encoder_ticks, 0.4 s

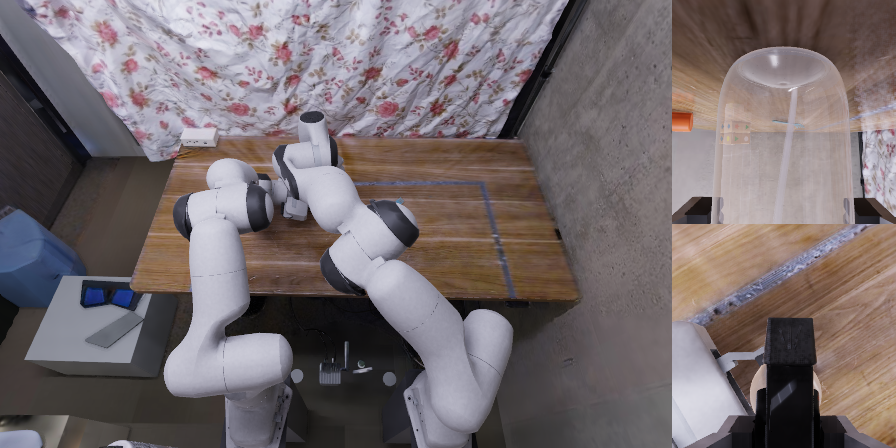R joints 59 53 -43 -78 36 117 87, 641 102 157, 0 -1 -100, -51 -86 1, 30. L joints 8 55 -4 -91 -78 97 10, 640 106 75, 0 -99 -16, 100 0 0, 62. Camera -181 22 1128, 56 1 -83, 1 -100 -1
2716,2648,1562,1161,2460,3374,3036,30,2139,2670,2002,1016,1158,3153,2160,62

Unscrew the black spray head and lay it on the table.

2645,2604,1672,1153,2365,3402,2489,19,2139,2670,2002,1016,1158,3153,2160,56
